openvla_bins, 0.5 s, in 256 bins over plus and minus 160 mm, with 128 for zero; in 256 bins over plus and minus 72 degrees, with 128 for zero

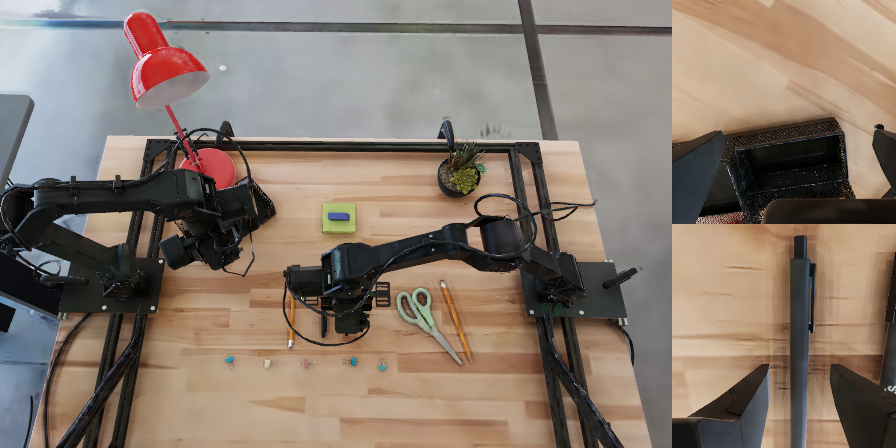R 22 172 1033, 0 42 91, -100 -1 1, 32. L -243 48 985, 1 41 91, -87 45 -19, 79. Camera 1029, 0 -41 -91

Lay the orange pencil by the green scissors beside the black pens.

159 123 106 128 126 124 104 128 128 128 128 128 128 255
